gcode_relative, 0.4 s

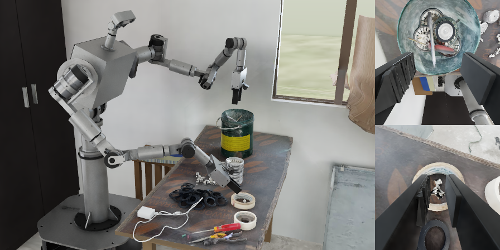R 625 -140 73, 65 29 -70, 41 -91 1, 19. L 495 361 307, -6 0 -100, 0 -100 0, 59. Camera 959 -1682 928, -32 88 -34, 94 34 0

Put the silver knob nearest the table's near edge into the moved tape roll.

T1 G91 G1 X16.5 Y3.3 Z-35.9 A0.0 B-0.3 C0.0 S5.6
T2 G91 G1 X0.0 Y0.0 Z0.0 A0.0 B0.0 C0.0 S59.8
